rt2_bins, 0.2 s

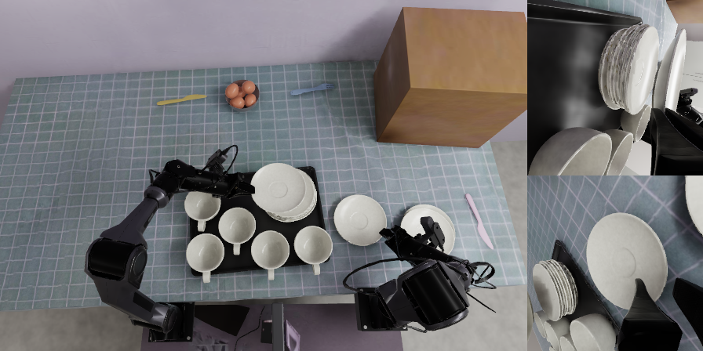R 172 -333 64, 54 36 -76, -58 -50 -65, 32. L 311 44 129, -2 -82 -57, 3 -57 82, 4. Camera -7 5 1033, 37 0 -93, -5 -100 -2

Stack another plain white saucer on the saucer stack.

0 127 128 127 129 129 126 171 131 121 123 128 128 124 255
